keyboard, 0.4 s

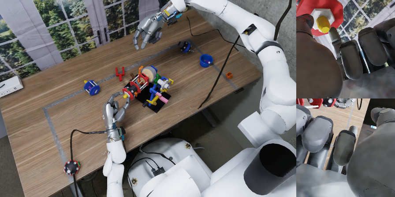R -30 681 637, -21 45 -86, 48 -72 -50, 31, tips -59 -134 236, -57 -173 236, -24 -130 145, -1 -129 144, 15 -131 138. L -108 895 521, 66 -2 75, -75 -13 65, 29, tips -56 149 221, -56 187 221, -26 152 124, -7 162 127, 13 158 114. Camera 1093, 0 87 50, 100 0 0

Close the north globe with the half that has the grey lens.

R> z2 L> a2 r5 s3 z4 thumb 0 -1 0 index 0 1 0
